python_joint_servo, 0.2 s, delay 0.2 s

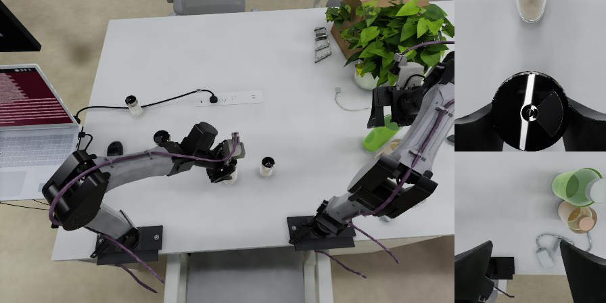R joints -42 84 97 -82 -18 -39, 228 -471 253, 46 1 -89, 0 -100 -1, 87. L joints -51 90 49 -6 25 22, 195 -22 69, 7 -75 -66, -99 -11 2, 56. Camera -149 -9 853, 47 -1 -88, -6 -100 -2
right.servo_j([-0.731, 1.462, 1.689, -1.433, -0.321, -0.673])
right.gripper.move(0.087)
left.servo_j([-0.889, 1.569, 0.855, -0.100, 0.435, 0.392])
left.gripper.move(0.056)

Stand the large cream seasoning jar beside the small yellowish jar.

left.servo_j([-0.892, 1.568, 0.858, -0.100, 0.428, 0.395])
left.gripper.move(0.076)
